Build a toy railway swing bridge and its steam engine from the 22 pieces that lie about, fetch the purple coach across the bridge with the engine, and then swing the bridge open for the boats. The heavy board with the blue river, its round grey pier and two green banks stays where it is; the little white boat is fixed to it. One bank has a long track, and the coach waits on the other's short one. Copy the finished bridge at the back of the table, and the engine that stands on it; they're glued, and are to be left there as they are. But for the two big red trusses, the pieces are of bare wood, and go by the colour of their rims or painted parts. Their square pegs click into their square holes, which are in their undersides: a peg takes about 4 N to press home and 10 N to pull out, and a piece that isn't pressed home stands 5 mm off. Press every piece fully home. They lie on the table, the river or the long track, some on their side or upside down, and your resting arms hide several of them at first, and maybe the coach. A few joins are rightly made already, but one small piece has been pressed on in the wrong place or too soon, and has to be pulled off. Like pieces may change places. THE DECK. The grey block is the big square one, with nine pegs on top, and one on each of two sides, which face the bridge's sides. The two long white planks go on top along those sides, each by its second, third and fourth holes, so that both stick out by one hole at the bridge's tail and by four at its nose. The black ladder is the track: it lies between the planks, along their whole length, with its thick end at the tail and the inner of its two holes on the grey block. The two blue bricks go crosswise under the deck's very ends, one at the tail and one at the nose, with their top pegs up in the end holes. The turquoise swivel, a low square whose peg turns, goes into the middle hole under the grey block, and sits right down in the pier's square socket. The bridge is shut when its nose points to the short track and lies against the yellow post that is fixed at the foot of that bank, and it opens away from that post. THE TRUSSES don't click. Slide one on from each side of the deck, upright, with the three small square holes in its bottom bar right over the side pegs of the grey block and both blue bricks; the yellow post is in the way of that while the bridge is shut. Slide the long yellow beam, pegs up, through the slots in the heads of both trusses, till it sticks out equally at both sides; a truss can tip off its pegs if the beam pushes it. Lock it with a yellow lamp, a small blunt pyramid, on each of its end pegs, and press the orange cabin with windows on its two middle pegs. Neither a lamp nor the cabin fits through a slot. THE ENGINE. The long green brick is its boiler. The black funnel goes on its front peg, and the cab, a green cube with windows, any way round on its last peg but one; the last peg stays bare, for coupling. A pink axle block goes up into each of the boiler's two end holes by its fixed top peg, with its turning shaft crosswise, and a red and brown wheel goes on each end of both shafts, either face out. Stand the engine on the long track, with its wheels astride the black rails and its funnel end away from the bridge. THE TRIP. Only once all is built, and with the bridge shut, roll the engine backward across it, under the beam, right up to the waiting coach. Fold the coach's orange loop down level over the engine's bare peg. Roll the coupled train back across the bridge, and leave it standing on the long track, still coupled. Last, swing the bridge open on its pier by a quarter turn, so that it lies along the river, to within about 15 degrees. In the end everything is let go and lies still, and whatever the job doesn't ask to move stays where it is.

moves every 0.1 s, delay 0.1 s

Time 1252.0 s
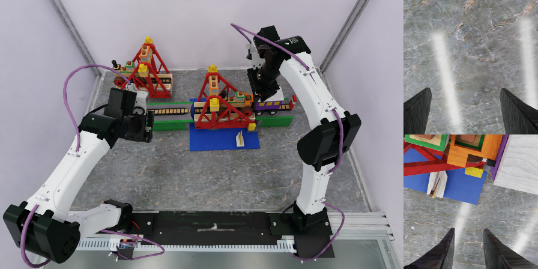C561 R548659376486594530596505528023 L448668348512582556598500480054

R499501497497469509509
R498502498498469510506
R498501497500469511514
R497499497502469512511
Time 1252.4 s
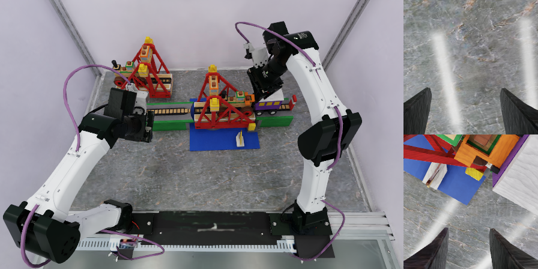C561 R550659377472593523584513552034 L448668348512582556598500480054

R496497498504470513512
R495496499505470514506
R495497499506471515511
R495497499507471516508
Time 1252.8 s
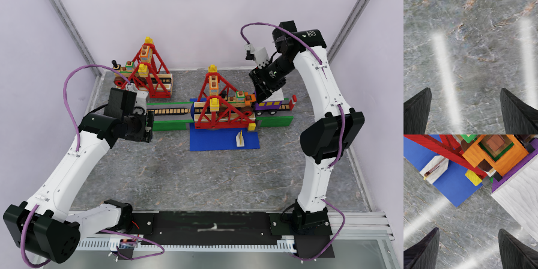C561 R551658377458589517567518572048 L448668348512582556598500480054

R495497498509472517506
R494496498510473518500
R493497498511474518500
R493498497511475518500
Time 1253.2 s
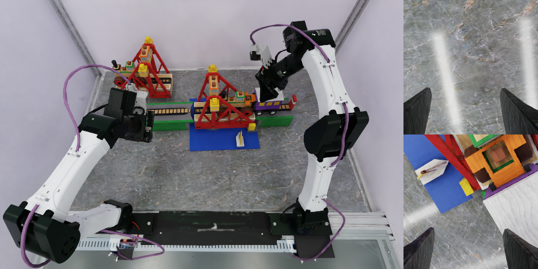C561 R553657379444582514546517587055 L448668348512582556598500480054

R492498496513476519500
R492496497514477520500
R491495500516478520500
R491488505520480521500
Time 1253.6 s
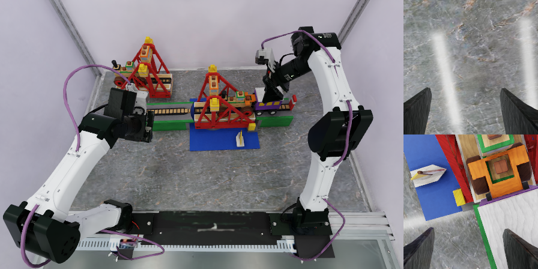C561 R554658380432572510526512596055 L448668348512582556598500480054

R488486512521481521500
R487486519521482521500
R486489523522483521500
R486494524522485521500
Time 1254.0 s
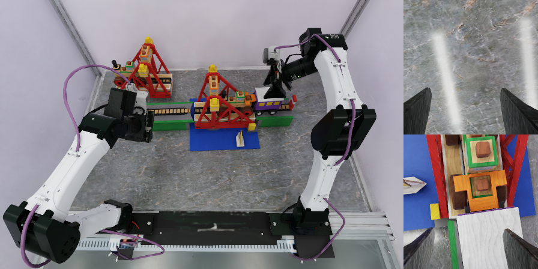C561 R554656385421560511509494599055 L448668348512582556598500480054

R482504513510489517500
R479507507502492512500
R477512502495494508500
R478512499491496506500
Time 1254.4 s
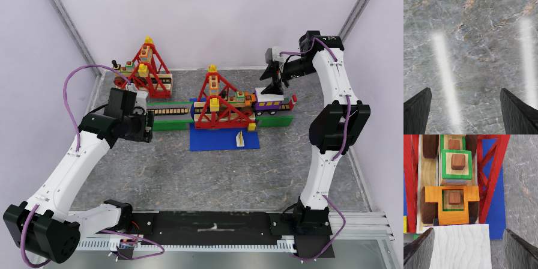C561 R552659391414551510501484599055 L448668348512582556598500480054

R477508494490497505500
R479504491490498504500
R483503491489499503500
R485504491488500503500
